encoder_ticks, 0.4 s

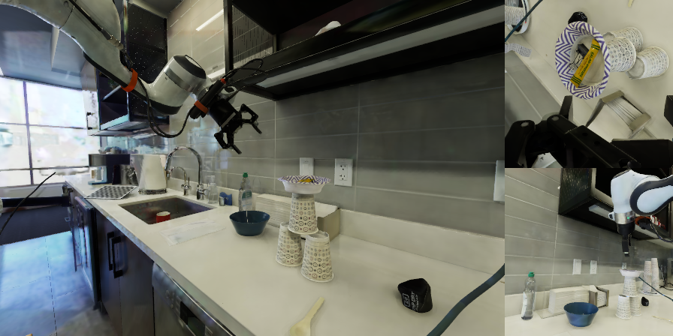R joints -18 -8 30 -110 -41 108 -1, 582 -22 371, 28 -63 -73, -33 65 -69, 83. Camera 118 -462 346, 73 68 -8, 68 -73 0
1848,1961,2388,798,1577,3281,2035,83

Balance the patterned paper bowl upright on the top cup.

done
